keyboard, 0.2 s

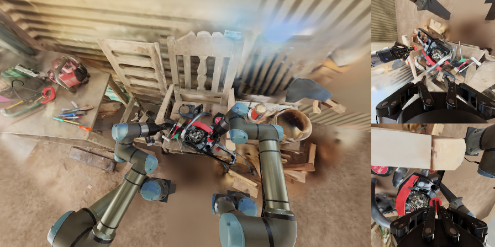R 99 903 281, -38 91 -18, -11 -24 -96, 5. L -167 795 324, 57 74 35, -79 61 2, 56. Camera 1206, -7 92 40, 100 8 0

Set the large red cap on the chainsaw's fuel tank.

R> a19 f27 s13 i6 q5 l10 x4 L> a49 f1 w5 i3 e2 j13 x1
